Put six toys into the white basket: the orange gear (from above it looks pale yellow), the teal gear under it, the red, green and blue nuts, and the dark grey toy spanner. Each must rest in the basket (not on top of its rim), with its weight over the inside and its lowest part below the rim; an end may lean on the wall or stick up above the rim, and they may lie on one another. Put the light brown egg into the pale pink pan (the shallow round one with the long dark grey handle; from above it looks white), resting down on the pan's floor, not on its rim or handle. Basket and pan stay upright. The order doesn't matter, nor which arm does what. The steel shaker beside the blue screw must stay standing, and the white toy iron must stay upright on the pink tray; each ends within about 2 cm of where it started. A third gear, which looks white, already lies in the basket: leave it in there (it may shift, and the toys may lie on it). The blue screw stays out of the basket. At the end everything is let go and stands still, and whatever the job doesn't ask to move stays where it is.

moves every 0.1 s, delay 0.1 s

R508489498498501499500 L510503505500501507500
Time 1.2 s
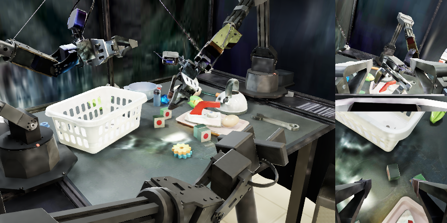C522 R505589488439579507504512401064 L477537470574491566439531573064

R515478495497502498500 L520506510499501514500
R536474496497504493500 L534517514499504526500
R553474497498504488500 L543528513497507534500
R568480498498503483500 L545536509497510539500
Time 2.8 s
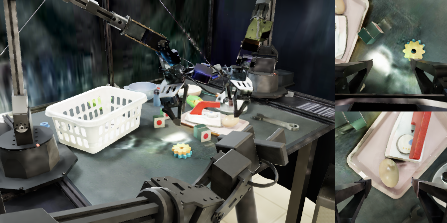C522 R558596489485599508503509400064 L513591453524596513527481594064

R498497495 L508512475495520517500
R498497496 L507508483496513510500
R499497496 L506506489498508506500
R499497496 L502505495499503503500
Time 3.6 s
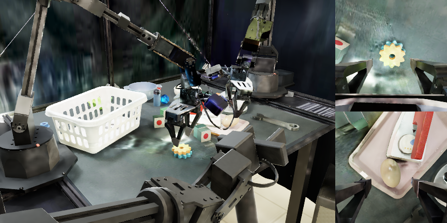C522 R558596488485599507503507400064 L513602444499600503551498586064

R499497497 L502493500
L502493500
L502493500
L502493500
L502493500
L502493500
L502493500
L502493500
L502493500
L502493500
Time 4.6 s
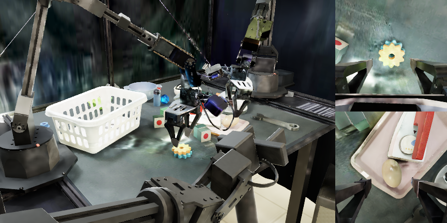C522 R557596487485599506503507400064 L513602444499600503551498586064

L502495500
L502496500
L502496500
L502496500
L502497500
L502497500
L501498500
L502497500
L502497500
L502497500
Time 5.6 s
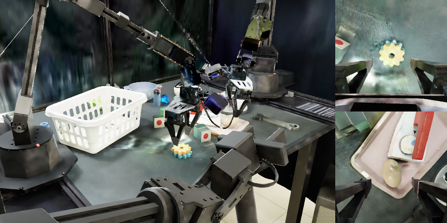C522 R557596487485599506503507400064 L513601444500600503551498586064

L502498500
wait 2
R499512506502500500500 L499505499
R499523510503499500500 L498511498499501501500
R498529512 L497516497
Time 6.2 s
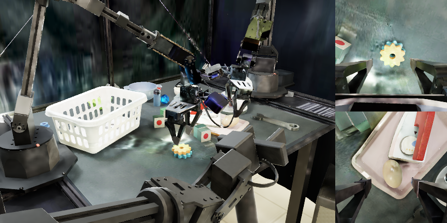C522 R557597487484599506503506400064 L514601444501600503552497586064

R498531512 L495520497
R500526509 L494523497
R501521507 L494524497
R501511503501500499500 L493523497
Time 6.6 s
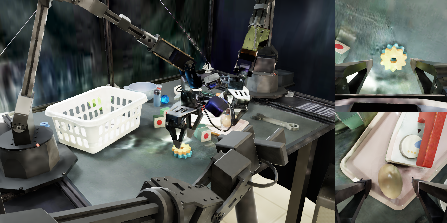C522 R556604488484598507504507400064 L514604444502600503552496585064

R499504499499500500500 L493522497
R499503500 L493520497499500502500
R500503501 L494519497
R500503502 L494516497
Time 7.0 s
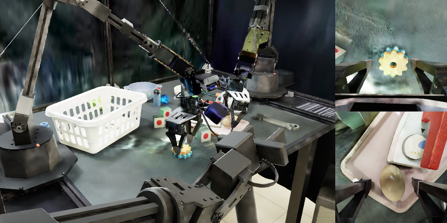C522 R556605488483598505504506400064 L514609443503600503552496585064

R500503503 L495514498
R500503503 L494511498
R500503503 L495508498500500502500
R501503503 L496507499
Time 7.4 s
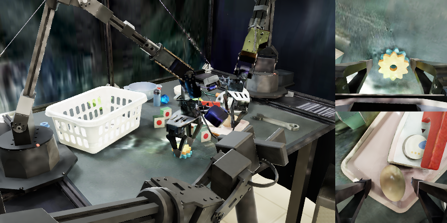C522 R556605488483598505504506400064 L515610443502600503552497585064

R500503503 L495508499
R501503503 L494508498
R500503503 L494507498
R500503503 L494508498
R500503503 L494508498
R500503503 L494508498
R500503503 L494507498
R500503503 L494508498
R501503503 L494508498
R502502502 L494508498
R501502502 L494508498
R501501502 L494508498
R501501502 L494508498
L494508498
L494508498
L494508498
L494508498
